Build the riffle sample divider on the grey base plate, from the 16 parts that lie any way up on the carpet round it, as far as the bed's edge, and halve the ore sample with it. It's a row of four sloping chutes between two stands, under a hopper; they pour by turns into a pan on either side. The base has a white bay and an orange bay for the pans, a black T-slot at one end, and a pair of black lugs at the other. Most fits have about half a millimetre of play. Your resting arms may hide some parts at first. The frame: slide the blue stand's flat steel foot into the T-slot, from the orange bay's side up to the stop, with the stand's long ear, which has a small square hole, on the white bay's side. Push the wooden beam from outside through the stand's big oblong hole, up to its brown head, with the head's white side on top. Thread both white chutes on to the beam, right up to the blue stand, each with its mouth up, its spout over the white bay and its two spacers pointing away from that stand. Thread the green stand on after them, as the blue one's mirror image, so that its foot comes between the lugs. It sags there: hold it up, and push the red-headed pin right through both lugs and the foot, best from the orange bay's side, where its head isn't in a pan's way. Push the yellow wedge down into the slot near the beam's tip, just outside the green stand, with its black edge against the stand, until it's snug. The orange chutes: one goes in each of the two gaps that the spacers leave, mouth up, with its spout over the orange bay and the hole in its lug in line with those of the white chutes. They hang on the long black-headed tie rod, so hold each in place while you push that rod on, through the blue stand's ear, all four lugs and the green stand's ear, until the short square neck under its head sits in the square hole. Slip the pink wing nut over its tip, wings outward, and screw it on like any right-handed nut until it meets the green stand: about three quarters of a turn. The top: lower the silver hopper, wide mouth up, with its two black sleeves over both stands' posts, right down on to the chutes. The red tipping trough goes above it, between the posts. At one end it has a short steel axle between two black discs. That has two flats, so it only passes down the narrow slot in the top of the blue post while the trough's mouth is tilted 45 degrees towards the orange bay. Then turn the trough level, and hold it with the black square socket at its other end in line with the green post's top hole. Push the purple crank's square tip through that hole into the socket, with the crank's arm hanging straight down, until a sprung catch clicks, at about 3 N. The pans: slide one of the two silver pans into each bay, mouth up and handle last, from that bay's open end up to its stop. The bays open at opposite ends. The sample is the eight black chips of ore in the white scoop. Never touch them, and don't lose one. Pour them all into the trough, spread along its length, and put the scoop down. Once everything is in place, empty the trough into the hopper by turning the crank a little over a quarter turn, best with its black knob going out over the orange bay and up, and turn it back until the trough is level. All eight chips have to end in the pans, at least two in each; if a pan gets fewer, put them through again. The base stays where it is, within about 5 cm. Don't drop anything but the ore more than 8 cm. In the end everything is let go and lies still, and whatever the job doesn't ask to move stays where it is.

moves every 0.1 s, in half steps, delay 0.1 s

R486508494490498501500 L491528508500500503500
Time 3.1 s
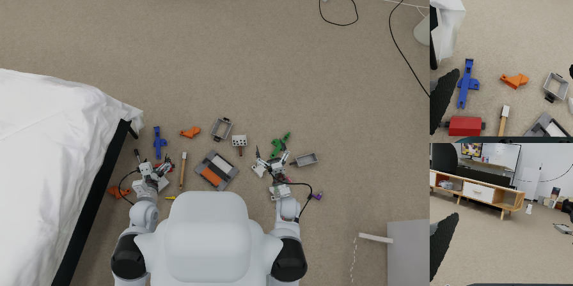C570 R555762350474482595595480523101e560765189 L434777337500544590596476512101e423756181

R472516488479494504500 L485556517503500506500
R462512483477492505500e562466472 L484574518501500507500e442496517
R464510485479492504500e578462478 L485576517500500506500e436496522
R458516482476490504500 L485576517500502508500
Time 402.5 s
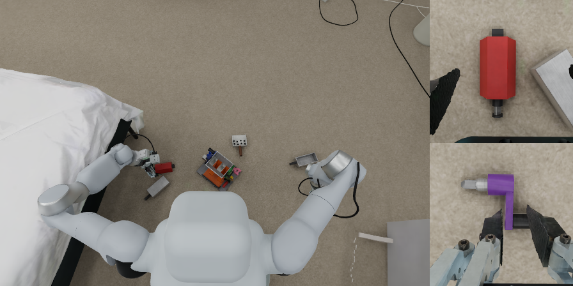C570 R639868304525595481440500420026e606709301 L425847342542591506516500401101e366724271

R507518502
R506514500
R504510502
R504510502
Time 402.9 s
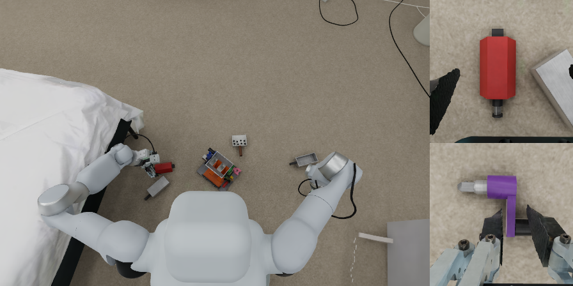C570 R640871304525595481440500420026e606712301 L425847342542591506516500401101e366724271

R504512502
R504512502
R503508503
R503502506
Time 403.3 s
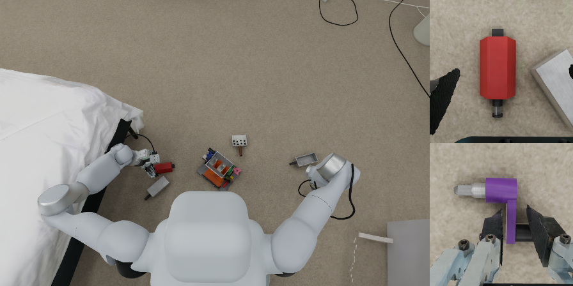C570 R641873303525595481440500420026e605714300 L425847342542591506516500401101e366724271

R501500504
R501500504
R501500504
R501500504
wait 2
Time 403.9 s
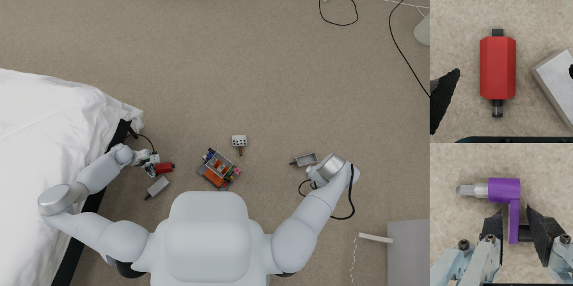C570 R641873304525595481440500420026e605715300 L425847342542591506516500401101e366724271

R499500501500500500474
R499500501500500500474
R500500500500500500484
R500500500500500500493
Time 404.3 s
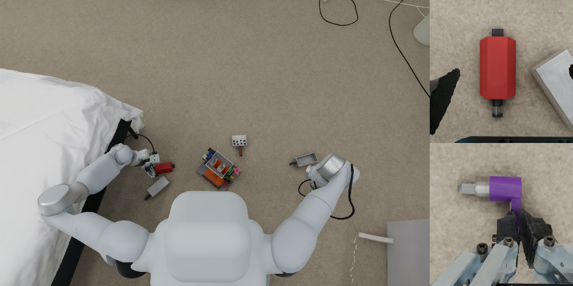C570 R641873304525595481440500420008e605714301 L425847342542591506516500401101e366724271

R500500500500500500493
R500500500500500500493
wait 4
R500482500
R500466500
R503444500
R501434499
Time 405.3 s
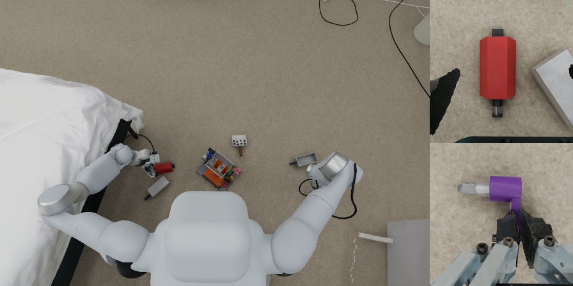C570 R641868304525595481441500420008e607709300 L425847342542591506516500401101e366724271

R500458500
R499486499
R500498494
R503498497
